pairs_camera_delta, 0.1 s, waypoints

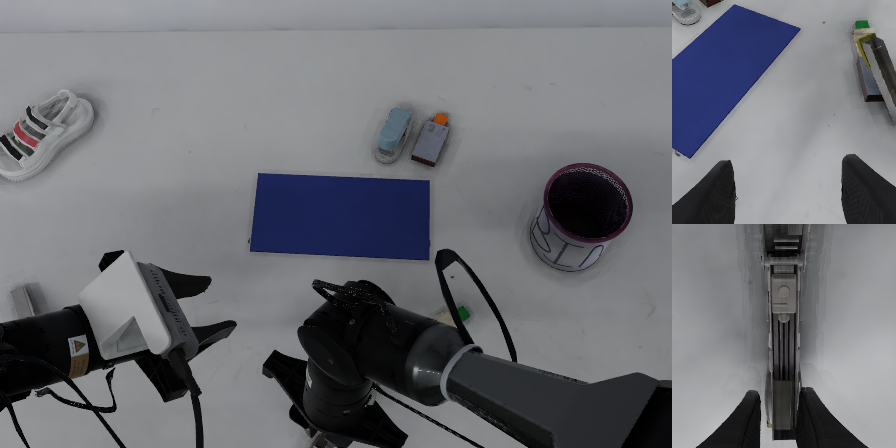R -11 202 832, -10 55 83, 84 50 -23, 14. L -121 80 794, 73 -14 67, 49 78 -38, 44. Camera 868, 0 -44 -90

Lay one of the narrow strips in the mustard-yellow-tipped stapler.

R: position x=-3 y=-2 z=-18 rotation rx=-0.3 ry=-0.1 rz=-0.3 grip=-1 | L: position x=+1 y=+1 z=-1 rotation rx=+0.0 ry=+0.1 rz=+0.1 grip=+1
